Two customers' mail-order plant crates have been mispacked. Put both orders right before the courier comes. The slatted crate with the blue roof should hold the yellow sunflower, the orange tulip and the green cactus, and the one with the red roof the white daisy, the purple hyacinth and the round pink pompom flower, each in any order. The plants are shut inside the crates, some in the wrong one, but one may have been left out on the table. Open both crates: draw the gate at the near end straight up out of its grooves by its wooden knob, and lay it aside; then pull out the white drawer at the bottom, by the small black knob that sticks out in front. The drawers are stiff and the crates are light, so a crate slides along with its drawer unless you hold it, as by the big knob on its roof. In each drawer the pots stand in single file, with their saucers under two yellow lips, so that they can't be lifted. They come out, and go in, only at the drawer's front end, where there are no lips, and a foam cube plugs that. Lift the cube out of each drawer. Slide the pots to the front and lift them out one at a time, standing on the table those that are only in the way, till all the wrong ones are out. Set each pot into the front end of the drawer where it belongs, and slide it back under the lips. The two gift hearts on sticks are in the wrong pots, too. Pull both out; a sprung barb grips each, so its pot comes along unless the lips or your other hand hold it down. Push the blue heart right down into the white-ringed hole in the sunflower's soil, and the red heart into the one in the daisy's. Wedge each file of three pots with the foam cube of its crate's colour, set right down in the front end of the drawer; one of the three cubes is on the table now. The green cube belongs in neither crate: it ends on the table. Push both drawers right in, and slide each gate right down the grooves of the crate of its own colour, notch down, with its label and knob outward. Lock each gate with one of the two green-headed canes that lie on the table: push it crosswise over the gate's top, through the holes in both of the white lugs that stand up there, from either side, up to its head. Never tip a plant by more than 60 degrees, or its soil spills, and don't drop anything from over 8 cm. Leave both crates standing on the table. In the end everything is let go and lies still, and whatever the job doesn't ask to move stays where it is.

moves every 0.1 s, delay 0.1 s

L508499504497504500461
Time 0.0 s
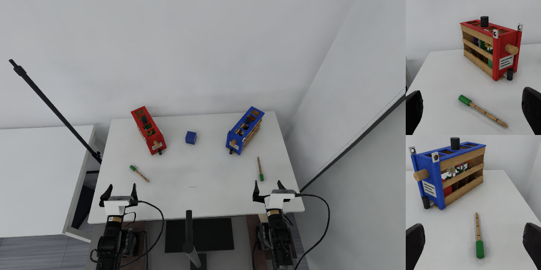C556 R561723337503524597600498498089 L407717331496516599600505503090

L516498507494509499461
L533495516491516499475
L546487523490521498495
L561478532491525497500
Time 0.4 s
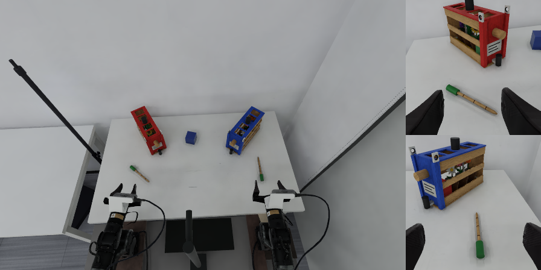C556 R561723337503524597600498498089 L413722334507529595599506490051

L571476538492526497500
L577478541495523496500
L579480542497520495500
L579482542501516495500
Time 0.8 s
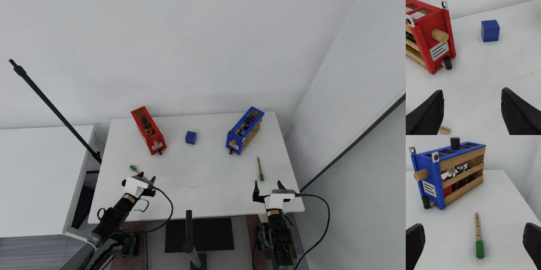C556 R561723337503524597600498498089 L434720345534543584592501462051

L579483541503514495500
L579485540506511494500
L579485539508510492500
L580486536510508491500
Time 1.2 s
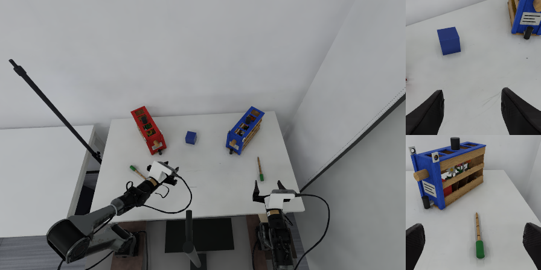C556 R561723337503524597600498498089 L459724358548546575584499446051

L580486534512507490500
L581486532513505488500
L581484532515504487500
L581481530517503485500
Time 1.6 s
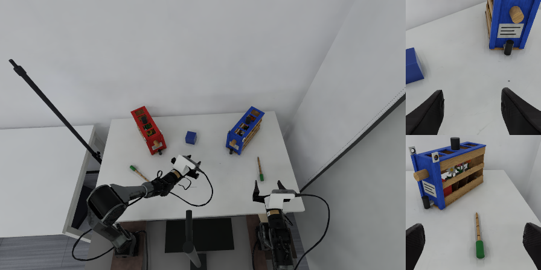C556 R561723337503524597600498498089 L484731369556541572579500439051

L581478529518502484500
L573473525519501483500
L565468522519500482500
L549462516517499483500
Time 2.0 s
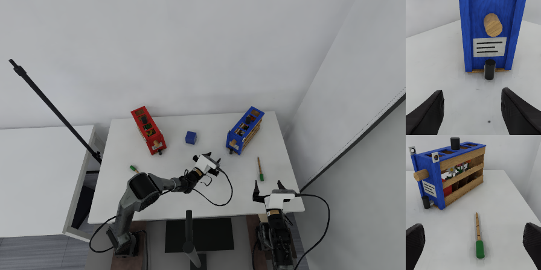C556 R561723337503524597600498498089 L508741378560529574577502436051

L538455513515499484500
L524448509512499486500
L515443506510499487500
L510441504509499488500
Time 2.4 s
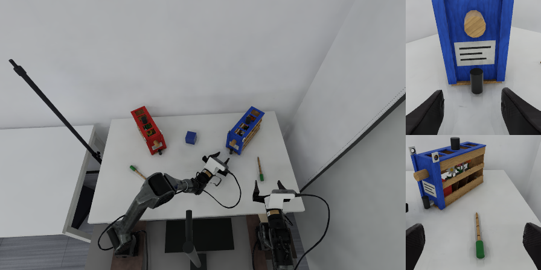C556 R561723337503524597600498498089 L517746381561520577578504437051

L509441504508500488500
L510442504508500488500
L510442504508500489500
L508446503507500490500
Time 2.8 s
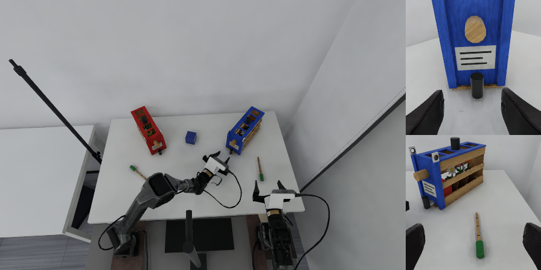C556 R561723337503524597600498498089 L518744382561517577578503438051

L505457501505500492500
L502473501503500495500
L500487500
L500496500
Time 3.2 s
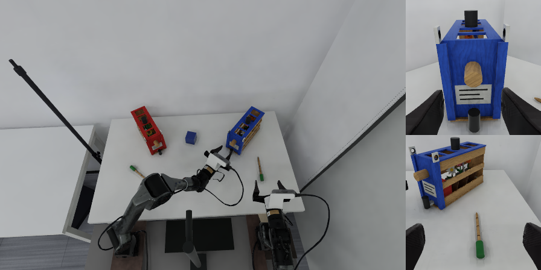C556 R561723337503524597600498498089 L520732383562508578578501438051

hold
hold
hold
L504503506
L508505513
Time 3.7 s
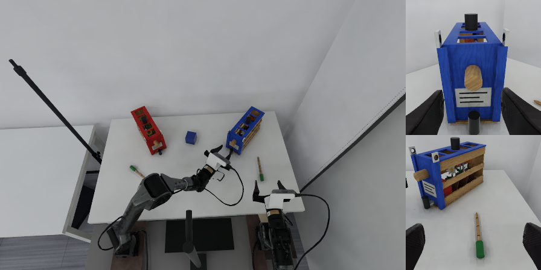C556 R561723337503524597600498498089 L520731383562507578578501438051

L515508522
L519513527
L517514526
L515511522
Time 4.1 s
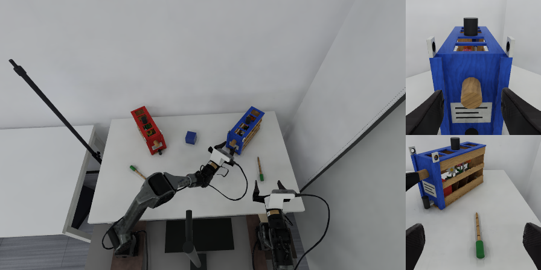C556 R561723337503524597600498498089 L525731389562506578578499438051

L512508518
L511506516
L506504510
L503504505
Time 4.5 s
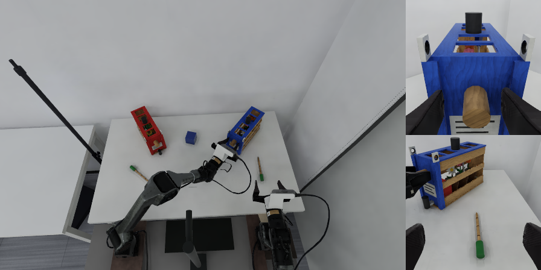C556 R561723337503524597600498498089 L529733395562507578579499438051

L500503503
L500502502
L499502502
L499502502
L499501502
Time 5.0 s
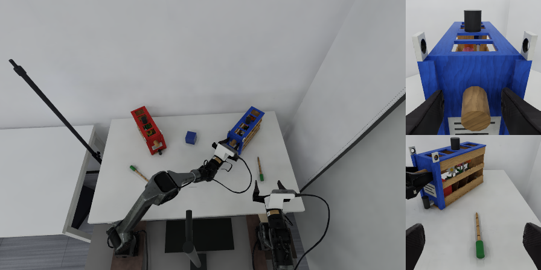C556 R561723337503524597600498498089 L530734396562508578578499438051

hold
hold
hold
hold
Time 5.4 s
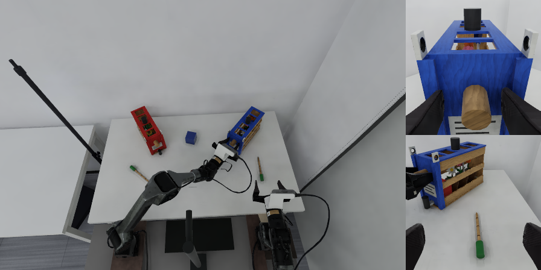C556 R561723337503524597600498498089 L530734396562508578578500438051

hold
L500500500501499500467
L500500500501499500467
L500500500500499500480
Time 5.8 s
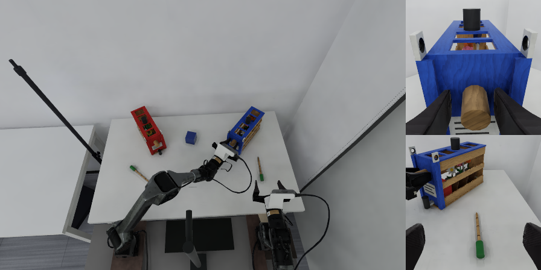C556 R561723337503524597600498498089 L530734396562508578578501438030

hold
hold
hold
L499499501500500499506
hold
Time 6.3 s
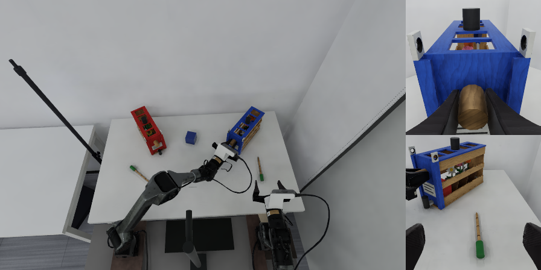C556 R561723337503524597600498498089 L530734396562508578578501438022

L499492500
L500485500
L499475499
L499465499
L499454499
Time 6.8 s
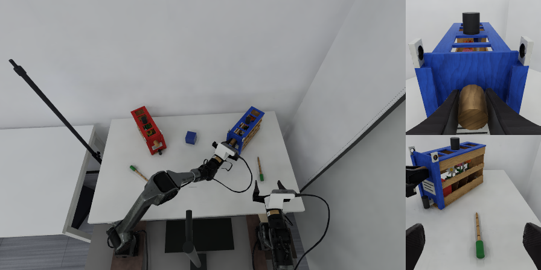C556 R561723337503524597600498498089 L530731396562509578578500438022

L499450498
L499447498
L499444499
L499444499501500500500
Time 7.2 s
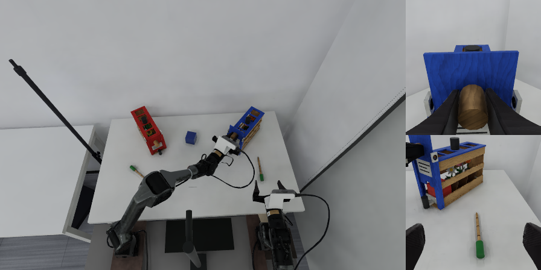C556 R561723337503524597600498498089 L530717396562509578578500438022

L499444498
L498447498
L498446499
L498452499
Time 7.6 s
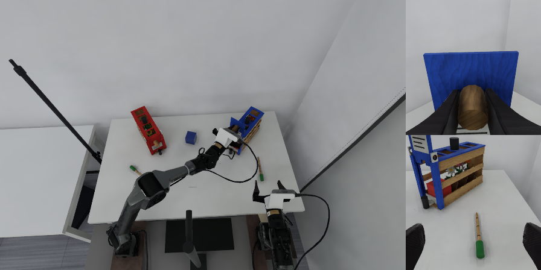C556 R561723337503524597600498498089 L530702396561510578579500438022

L499464498
L500483497
L502494497
L502499496
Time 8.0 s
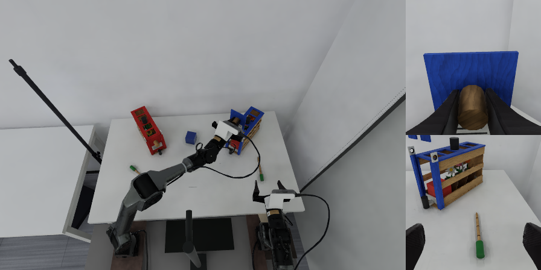C556 R561723337503524597600498498089 L529691396560506579580500439022

L503498496
L503498496
L503498497
L502498497
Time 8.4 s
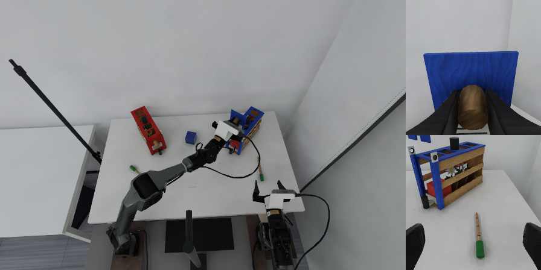C556 R561723337503524597600498498089 L529691396561507579579500439022

L501497498
L500497499
hold
hold
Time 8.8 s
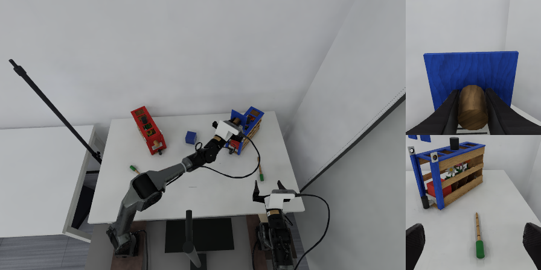C556 R561723337503524597600498498089 L529691396562508578578501438022

hold
hold
L491501498497500501490
L481501497495500501490
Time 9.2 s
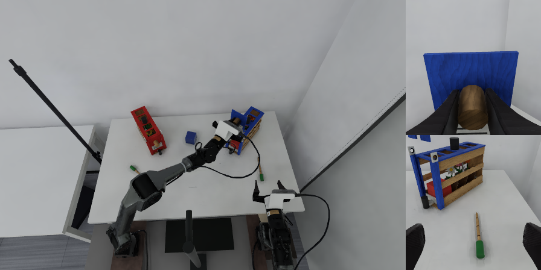C556 R561723337503524597600498498089 L529690396562508578578501438022

L463505492490500502490
L450511488487499503490
L438520481483499505490
L432526475481499505490
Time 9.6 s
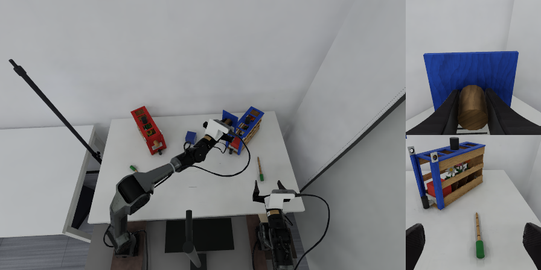C556 R561723337503524597600498498089 L517689392562516577578496438022

L429532472480498505490
L429537470479497504490
L428539473479494503490
L427540476478492502490
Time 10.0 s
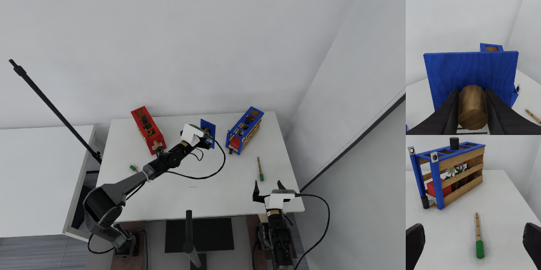C556 R561723337503524597600498498089 L492692381559531574580486442022

L425538482478488500490
L423537485478485499490
L422535488478481497490
L421533489478479497490
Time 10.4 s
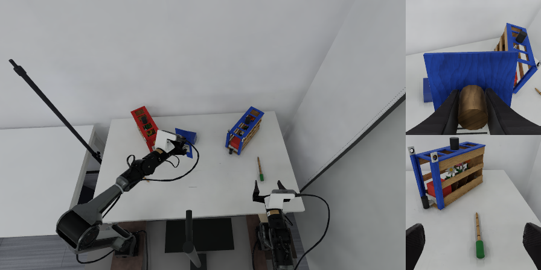C556 R561723337503524597600498498089 L466696373550542575586475457022

L421531489478476495490
L422530488478474494490
L423532483479472493490
L424534478479471493490
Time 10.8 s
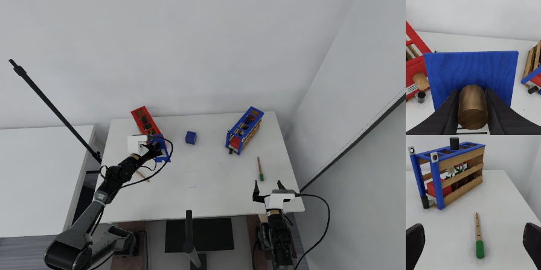C556 R561723337503524597600498498089 L438697367532551580593465486022

L427537471478469492490
L430538466478468491490
L434540460478465489490
L438542455478464488490
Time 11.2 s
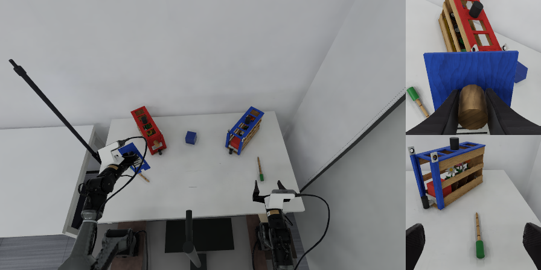C556 R561723337503524597600498498089 L413699354506560580588458524022

L445553462473464487490
L451563471468467485490
L464579495461477483490
L475591514455486482490
